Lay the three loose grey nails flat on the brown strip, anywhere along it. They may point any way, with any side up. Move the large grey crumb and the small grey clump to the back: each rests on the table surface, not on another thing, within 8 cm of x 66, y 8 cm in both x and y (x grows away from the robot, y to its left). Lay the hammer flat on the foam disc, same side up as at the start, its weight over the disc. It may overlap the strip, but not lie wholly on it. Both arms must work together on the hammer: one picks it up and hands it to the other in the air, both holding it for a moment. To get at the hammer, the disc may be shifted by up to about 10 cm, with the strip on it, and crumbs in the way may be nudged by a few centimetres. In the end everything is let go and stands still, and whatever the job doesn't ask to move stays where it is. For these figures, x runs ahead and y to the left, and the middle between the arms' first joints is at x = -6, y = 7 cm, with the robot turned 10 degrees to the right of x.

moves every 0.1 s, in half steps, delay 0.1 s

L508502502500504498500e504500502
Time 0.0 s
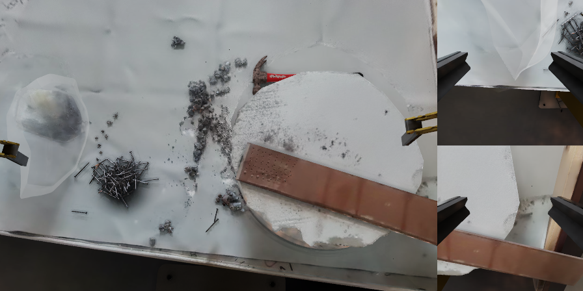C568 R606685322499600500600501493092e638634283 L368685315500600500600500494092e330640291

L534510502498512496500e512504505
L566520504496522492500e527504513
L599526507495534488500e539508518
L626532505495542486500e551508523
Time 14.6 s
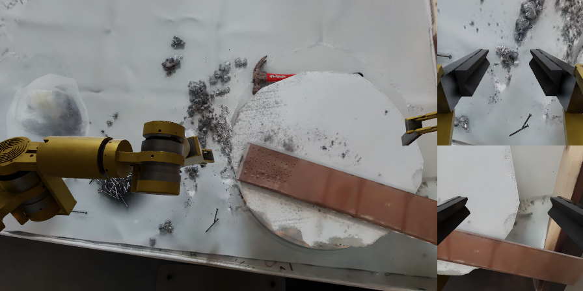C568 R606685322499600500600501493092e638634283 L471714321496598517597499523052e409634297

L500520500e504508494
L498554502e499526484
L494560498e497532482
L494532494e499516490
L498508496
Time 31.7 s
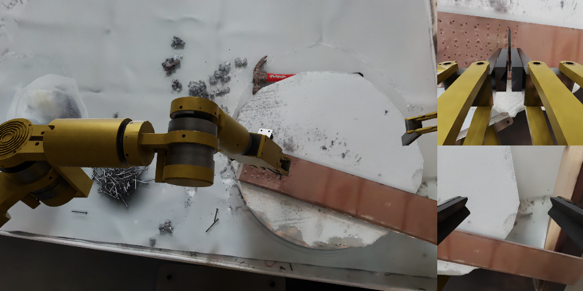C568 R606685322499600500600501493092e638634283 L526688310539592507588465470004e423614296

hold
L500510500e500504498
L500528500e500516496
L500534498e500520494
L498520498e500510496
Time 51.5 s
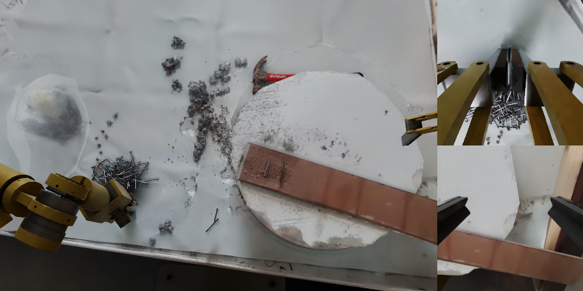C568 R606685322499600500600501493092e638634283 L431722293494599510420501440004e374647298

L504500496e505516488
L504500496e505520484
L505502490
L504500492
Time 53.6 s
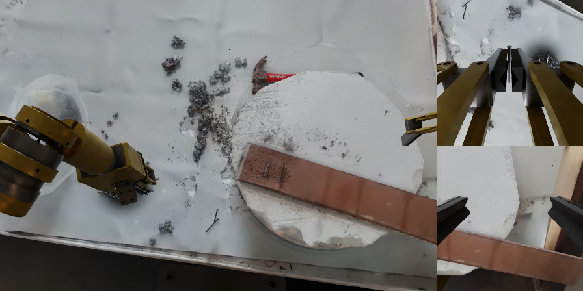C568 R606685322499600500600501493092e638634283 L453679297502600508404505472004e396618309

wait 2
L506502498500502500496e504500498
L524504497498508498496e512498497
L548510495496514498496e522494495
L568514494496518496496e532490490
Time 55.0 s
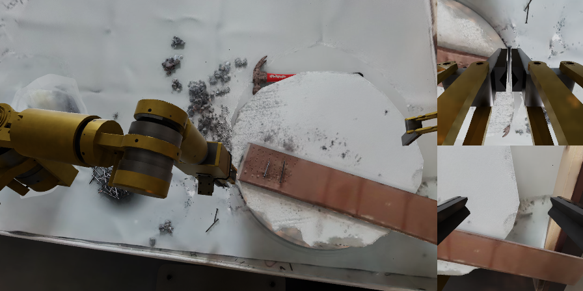C568 R606685322499600500600501493092e638634283 L499689305518598508404516521004e417612300

L562504539514518493496e531490480
L546502530512514495496e521492485
L525502519506508498496e514494491
L508500508e506498496
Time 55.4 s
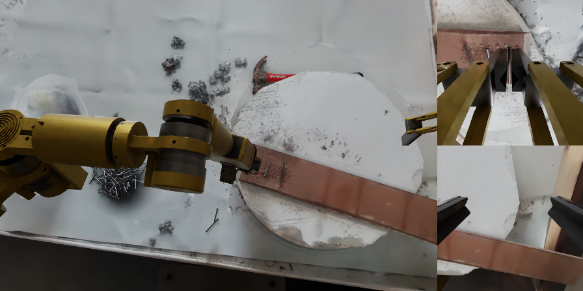C568 R606685322499600500600501493092e638634283 L508689311523597513407517532004e421610297

hold
hold
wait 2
L500510500e502506498
L500530500e500520496
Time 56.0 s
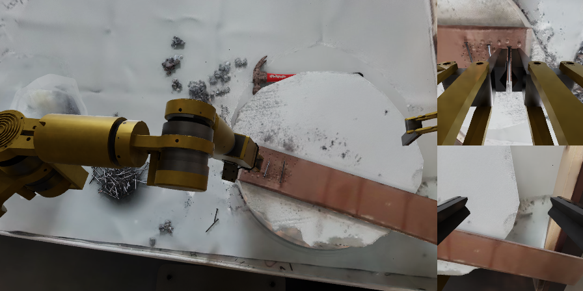C568 R606685322499600500600501493092e638634283 L509689312523596514407518533004e422610297

L500534498e500524494
L498520496e502512496
L498506498
hold
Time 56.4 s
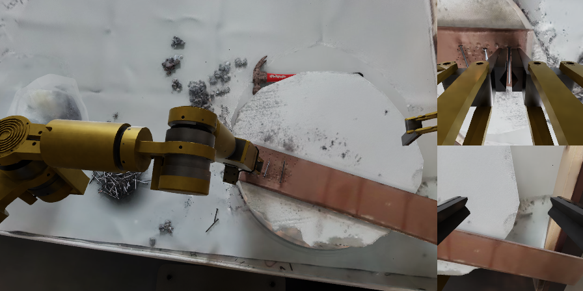C568 R606685322499600500600501493092e638634283 L509693312523596514407518533004e422613297

hold
hold
L500500500500500500518
L500500500500500500518
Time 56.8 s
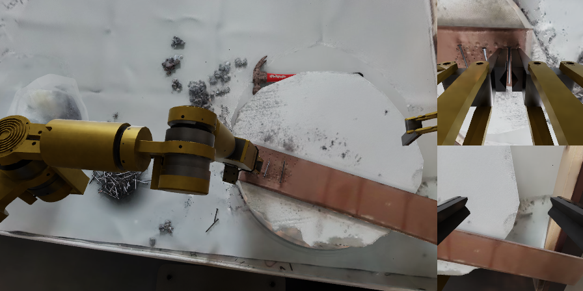C568 R606685322499600500600501493092e638634283 L509694313523596514407518533006e422613297

L500500500500500500514
hold
hold
hold
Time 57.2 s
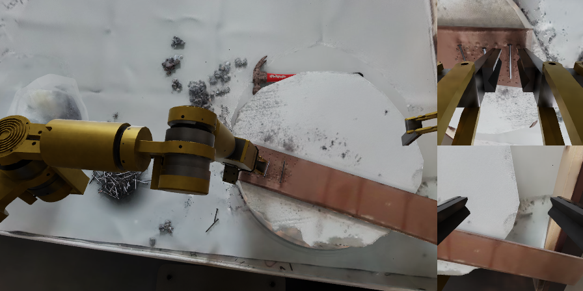C568 R606685322499600500600501493092e638634283 L509694313523596514407518533021e421612297

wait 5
L490484503496492500500e494492506
L470452508490478497500e477480521
L471442512490478495500e469480526
L485468511496490496500e485488513
L498492504
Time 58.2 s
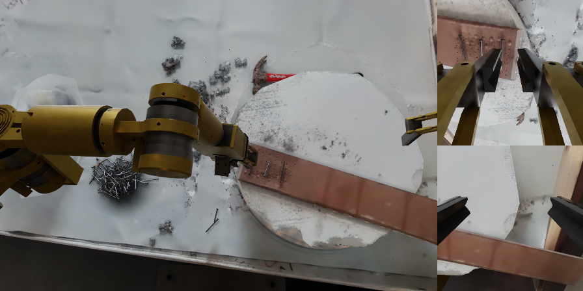C568 R606685322499600500600501493092e638634283 L505686314524597511404521520021e418611300

hold
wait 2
L492496504496496500500e494496504
L473482520490482497500e475492517
L446464541482462493500e444488535
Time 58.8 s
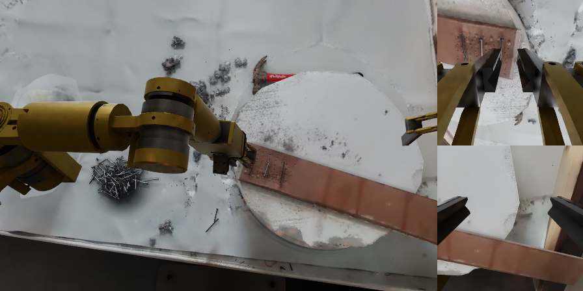C568 R606685322499600500600501493092e638634283 L502685315524597508404523513021e413609303

L423444554473448489500e418482545
L403424565469438488500e395476550
L392404568467432484500e376474547
L385390564467432480500e364474538
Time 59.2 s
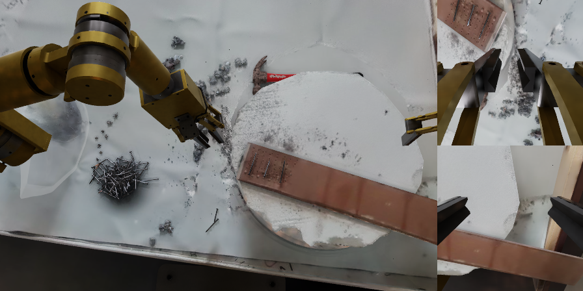C568 R606685322499600500600501493092e638634283 L486672324530595499409528470021e397606310

L379382557469434480500e359474526
L380380547471438480500e362474512
L388388534475448479500e374478501
L401406523479458483500e393484492
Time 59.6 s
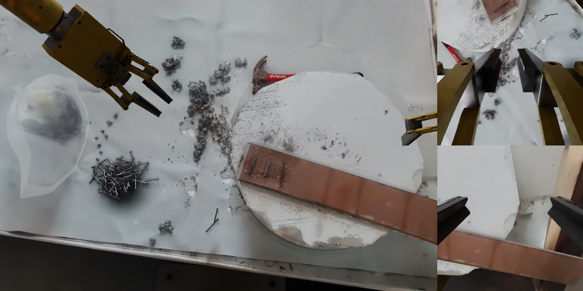C568 R606685322499600500600501493092e638634283 L462648333545589494439526426021e371601315

L425428514485468487500e419490490
L454458509491480490500e452496493
L482484505498494496500e480498497
L496496502
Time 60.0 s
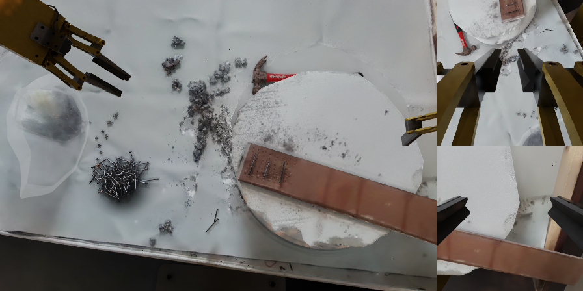C568 R606685322499600500600501493092e638634283 L449635335554584495457522413021e356599314

hold
hold
hold
R490502507500498502500e496500502
R461508522500494508500e485500511
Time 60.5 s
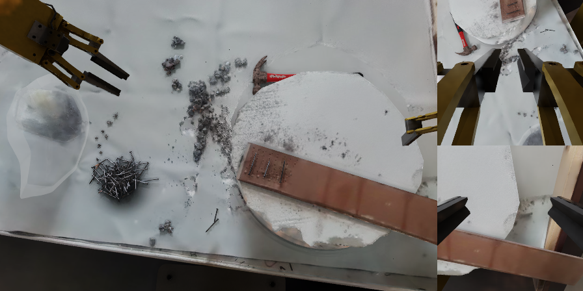C568 R605686323498600500600502494092e636634284 L449635335554584495457523413021e355599313

R422514542501490514500e467498520
R389518560503486518500e452496529
R362520574505484520500e438490535
R344522581507482518500e426482540
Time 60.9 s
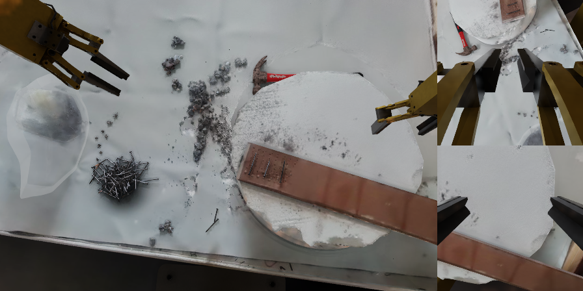C568 R587689333488599501599512502092e630633288 L449635335554584495457523413021e355599313

R336522583509478514500e416472543
R340518585513478509500e412462543
R351516588516480505500e410456537
R371512591520482499500e412448533
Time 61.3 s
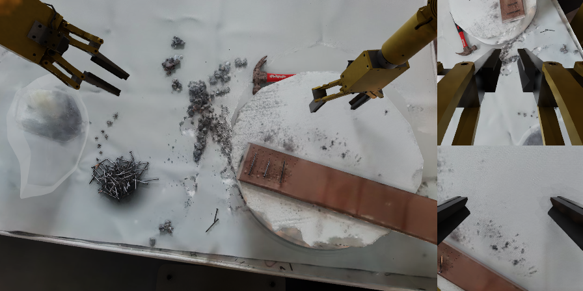C568 R551695355478597509596520520092e611625296 L449635335554584495457523413021e355599313

R391504592526484495500e415444527
R417494591528484490500e423444520
R441488587527486486500e431444514
R458480578525490487500e442450509
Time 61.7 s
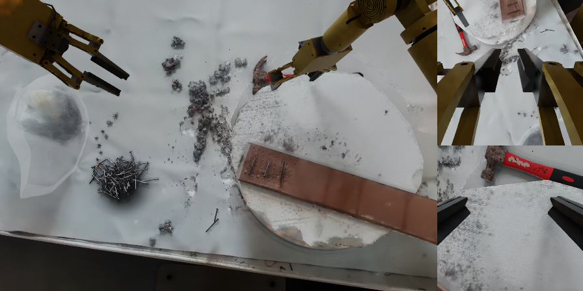C568 R533696375482595525594509533092e596616301 L449635335554584495457523413021e355599313

R473478560520492491500e456464504
R486484537512494495500e476478501
R495494512e488490501
hold
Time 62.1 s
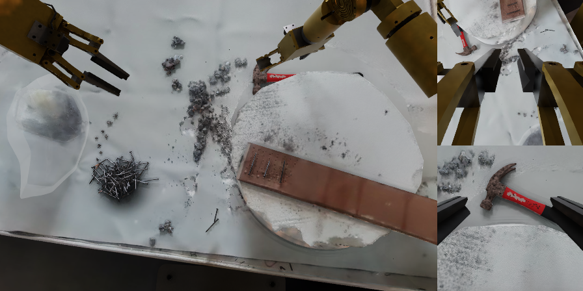C568 R530693384486593534593501537092e590610302 L449635335554584495457523413021e355599313

hold
hold
hold
R500512498500502500460 L500500500500500500540
R500522496500500500460 L500500500500500500540
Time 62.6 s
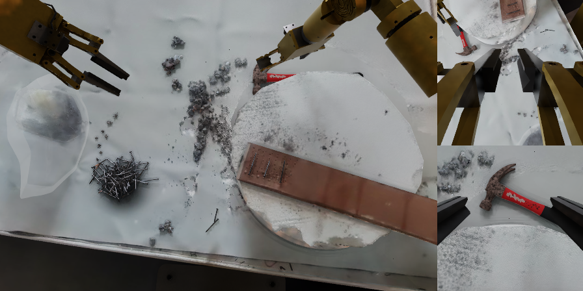C568 R530694384486593534593501536082e590610302 L449635335554584495457523413033e355599313

R504530494498500498462 L500500500500500500532
R504530496500500500482 L500500500500500500514
R502528494
R504532494
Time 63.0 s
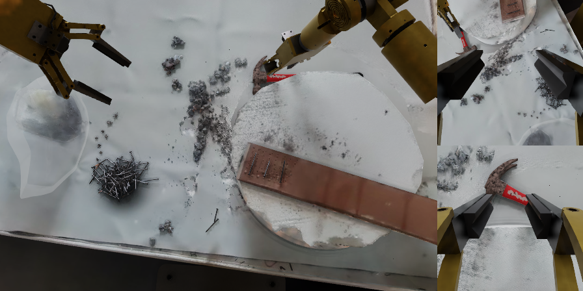C568 R530700383485593534593501537042e590613301 L449635335554584495457523413065e355599313

R504528496
R505522490
R507516484
R511510477
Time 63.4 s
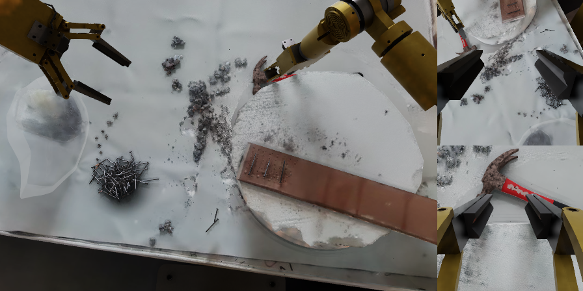C568 R531704381485593535593501537042e593616301 L449635335554584495457523413065e355599313

R513504475
R515502477
R513502479
R511502481
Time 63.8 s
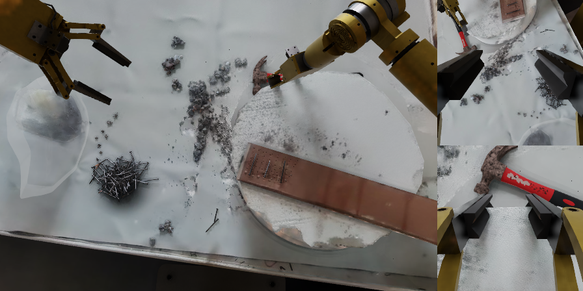C568 R533704377485593535593501537042e598618300 L449635335554584495457523413065e355599313

R511502481
R509502485
R509502487
R507502486
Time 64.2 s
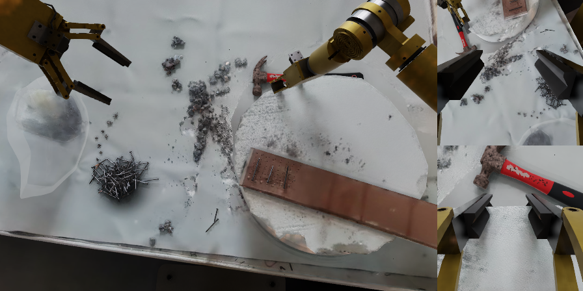C568 R534704374485593535593501537042e602619300 L449635335554584495457523413065e355599313

R507502486
R507502488
R507502490
R506502492
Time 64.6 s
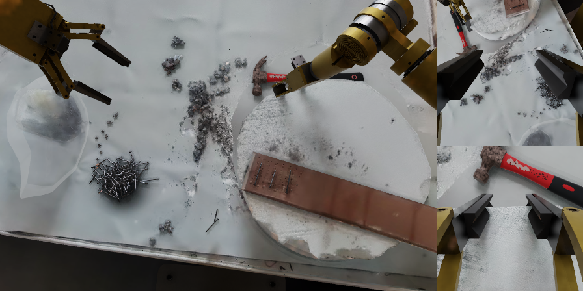C568 R535704371485593535593501537042e605619299 L449635335554584495457523413065e355599313

R506502492
R504502492
R504502492
R504502494
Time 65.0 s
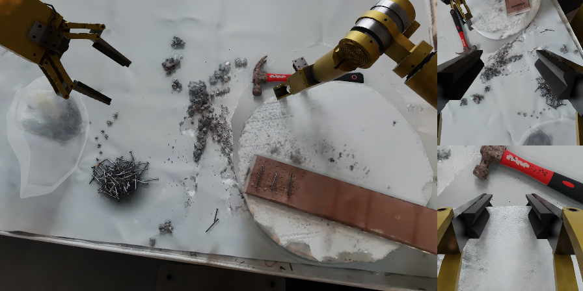C568 R536704370485593535593501537042e606619299 L449635335554584495457523413065e355599313

R504502494
R504502494
R504502494
R504502494
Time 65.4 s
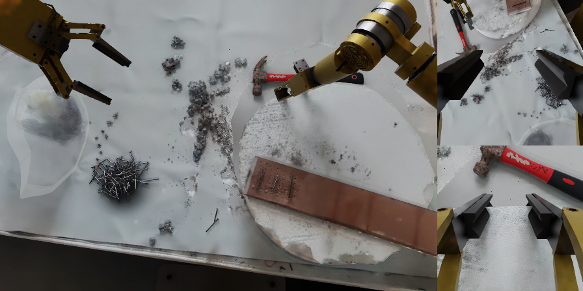C568 R536704368485593535593501537042e607619299 L449635335554584495457523413065e355599313

R504502494
R504502496
R504502496
R504502494
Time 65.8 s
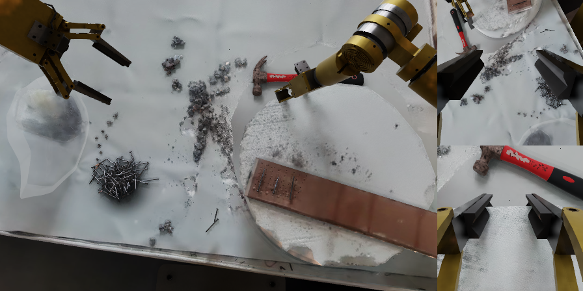C568 R537704368485593535593501537042e608620299 L449635335554584495457523413065e355599313

R504502494
R504502496
R504502496
R502500496
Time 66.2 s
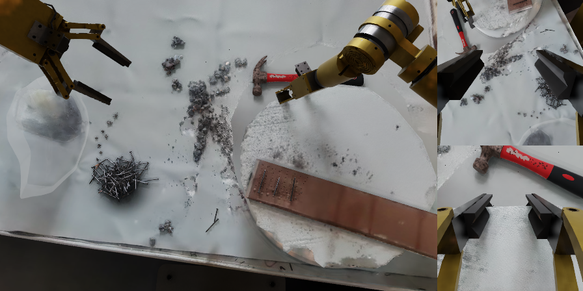C568 R537704367485593535593501537042e609620299 L449635335554584495457523413065e355599313

R502502496
hold
hold
hold
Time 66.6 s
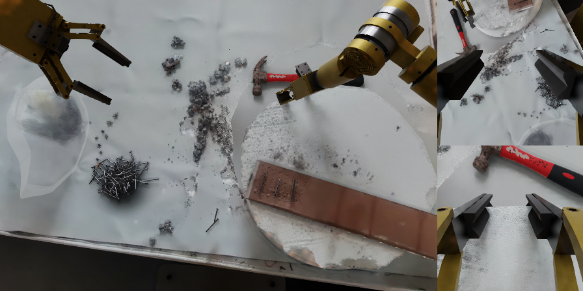C568 R537704366485593535593501537042e608619299 L449635335554584495457523413065e355599313

R494490508500506500500e486494505
R483470523504514500500e466482510
R475464525506514502500e464480510
R483478513e480490505
R494494502
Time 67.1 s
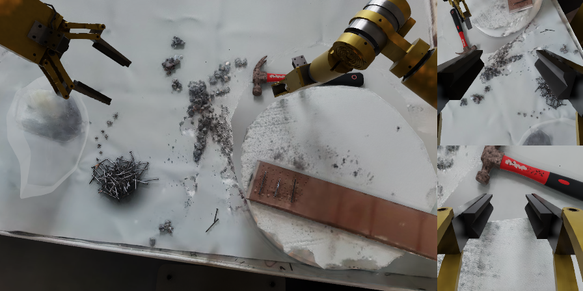C568 R535700369488592537596501529042e605617300 L449635335554584495457523413065e355599313

hold
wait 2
R491508511500506500500e480502501
R468528532506520500500e442510501
R440550545512532501500e400520498
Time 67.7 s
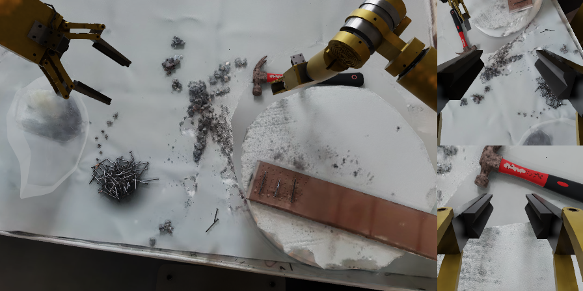C568 R533702374491591541598500521042e597618299 L449635335554584495457523413065e355599313

R420562540516536503500e375524487
R417558529518532501500e369522477
R425544512516522501500e384516470
R444526499510512501500e425510478
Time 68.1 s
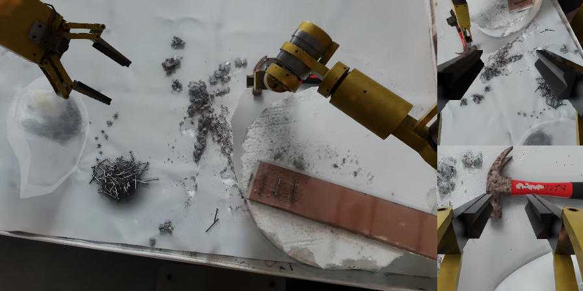C568 R521712382501585553600500497042e578622297 L449635335554584495457523413065e355599313

R472510494e467504490
R490502495
hold
hold
